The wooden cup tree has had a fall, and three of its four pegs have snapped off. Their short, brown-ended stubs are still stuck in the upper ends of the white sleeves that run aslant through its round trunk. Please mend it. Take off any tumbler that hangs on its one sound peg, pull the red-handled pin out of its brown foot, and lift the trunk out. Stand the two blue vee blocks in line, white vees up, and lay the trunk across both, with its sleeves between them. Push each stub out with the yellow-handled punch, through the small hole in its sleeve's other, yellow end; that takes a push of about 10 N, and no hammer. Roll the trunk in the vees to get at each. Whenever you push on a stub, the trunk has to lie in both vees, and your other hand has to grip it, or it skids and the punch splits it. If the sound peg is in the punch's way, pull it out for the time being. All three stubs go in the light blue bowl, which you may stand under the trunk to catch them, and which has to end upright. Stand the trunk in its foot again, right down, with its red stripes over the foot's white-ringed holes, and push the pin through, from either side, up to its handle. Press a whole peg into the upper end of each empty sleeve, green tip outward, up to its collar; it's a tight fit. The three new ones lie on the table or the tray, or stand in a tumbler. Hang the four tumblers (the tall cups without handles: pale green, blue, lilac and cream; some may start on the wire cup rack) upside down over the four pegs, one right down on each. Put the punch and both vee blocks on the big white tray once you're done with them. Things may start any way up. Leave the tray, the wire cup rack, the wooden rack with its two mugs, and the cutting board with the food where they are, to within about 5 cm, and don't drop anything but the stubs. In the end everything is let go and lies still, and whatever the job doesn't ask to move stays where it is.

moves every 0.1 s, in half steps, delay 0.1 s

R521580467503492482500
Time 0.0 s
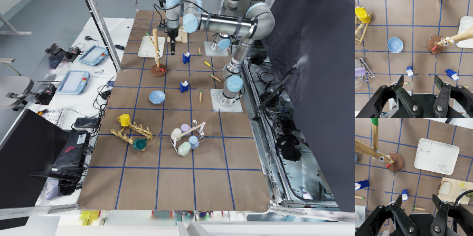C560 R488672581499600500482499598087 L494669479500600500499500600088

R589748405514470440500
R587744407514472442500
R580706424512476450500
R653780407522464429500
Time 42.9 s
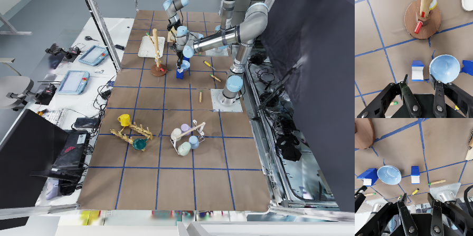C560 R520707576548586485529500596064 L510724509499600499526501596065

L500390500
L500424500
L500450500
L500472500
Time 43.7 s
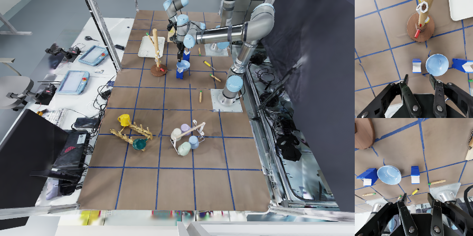C560 R520707576548586485529500596064 L510708509499600499526501596065

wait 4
L490510504504502500500
L462532515512508502500
L421564528526518503500
L379600540538528509500
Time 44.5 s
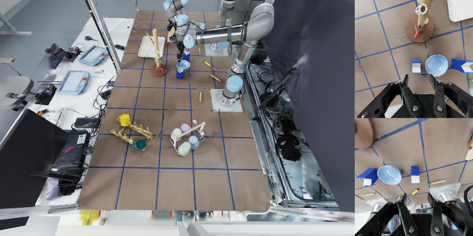C560 R520707576548586485529500596064 L509708510499600501527499596065

L343626545549538517500
L323642539557546524500
L319644529557550534500
L330636517555550538500
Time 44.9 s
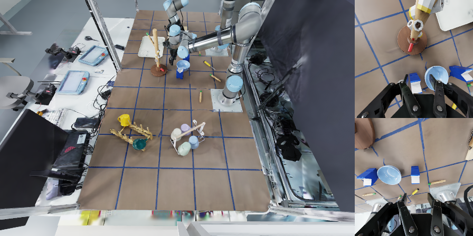C560 R520707576548586485529500596064 L491722515495598520541484590065

L356616504547544539500
L394586497535534533500
L432558496523522523500
L462534495512512514500
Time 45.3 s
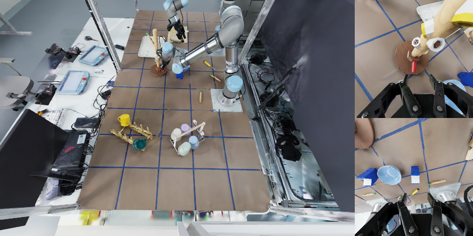C560 R520707576548586485529500596064 L473736517486590541560475576065

L482520497506506508500
L492512498
L498508498
L500506498
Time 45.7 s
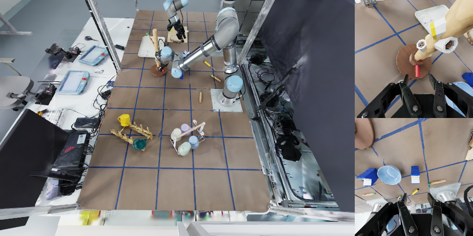C560 R520707576548586485529500596064 L470739516484588545564475572065

L500504498
hold
hold
hold
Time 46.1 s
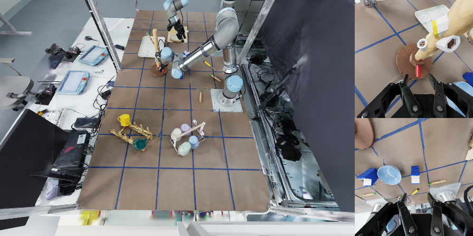C560 R520707576548586485529500596064 L470739516483588545564475572065

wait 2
L500506506500500500474
L500510510500500500474
L500516514500500500474
L498518516
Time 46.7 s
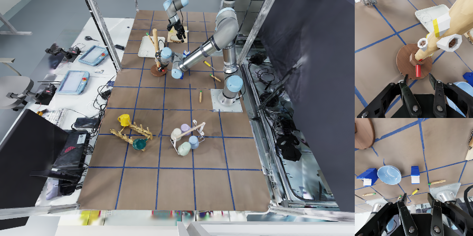C560 R520707576548586485529500596064 L470740516484588545564474572058

L498518516502500500487
L498516516
L498512512
L498512512
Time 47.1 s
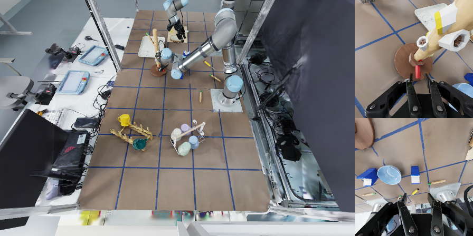C560 R520707576548586485529500596064 L470742518484587546564474572039

L496510510
L496510510
L496510508
L496510508
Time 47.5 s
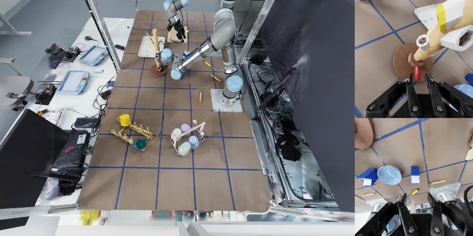C560 R520707576548586485529500596064 L470744519484587546564474572039

L496508508
L496508506
L496506506
L496506506
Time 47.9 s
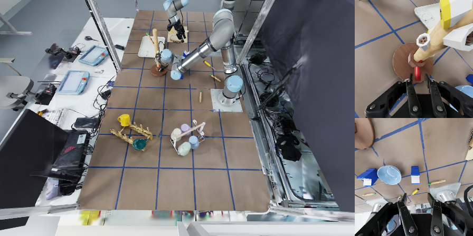C560 R520707576548586485529500596064 L469745520484587546564474572039

L496506506
L496506506
L496506506
L498504506
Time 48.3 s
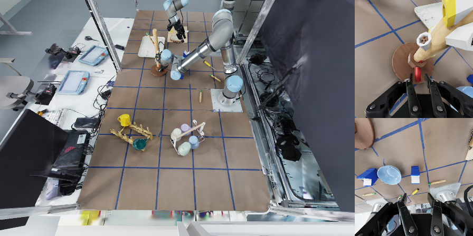C560 R520707576548586485529500596064 L469746520484587546564474572039

L498504506
L498504506
L496506506
L496504504
